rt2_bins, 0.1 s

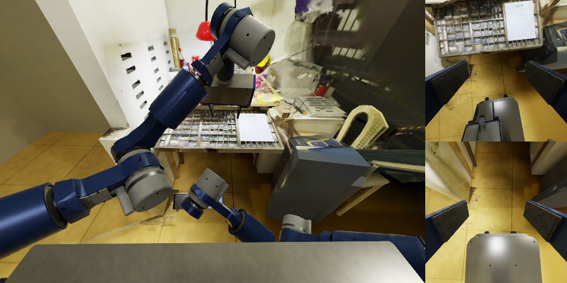R 409 44 -61, 52 0 -86, 0 -100 0, 86. L 580 -48 236, 50 -8 -87, -16 -99 0, 86. Base. Head 0 42. Camera 113 -2 513, 75 0 -66, 0 -100 -1

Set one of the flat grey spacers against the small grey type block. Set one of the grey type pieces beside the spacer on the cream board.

0 128 128 128 128 128 128 0 128 128 128 128 128 128 0 132 128 128 128 128
